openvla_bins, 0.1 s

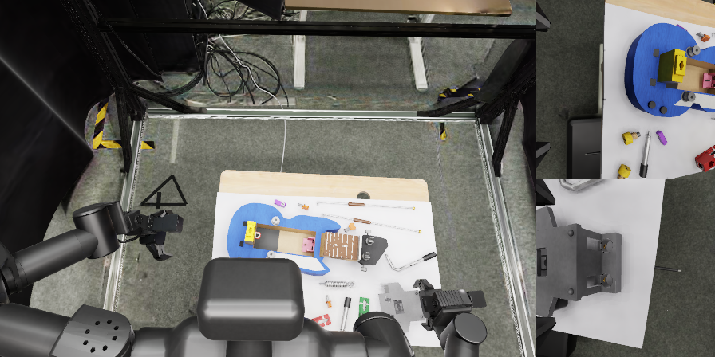R 485 405 1223, -4 36 93, 8 93 -36, 106. L -290 184 1180, 41 34 85, -2 93 -36, 107. Camera 1364, 2 -36 -93

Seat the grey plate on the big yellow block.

128 129 132 128 128 128 255 128 128 128 128 128 128 255
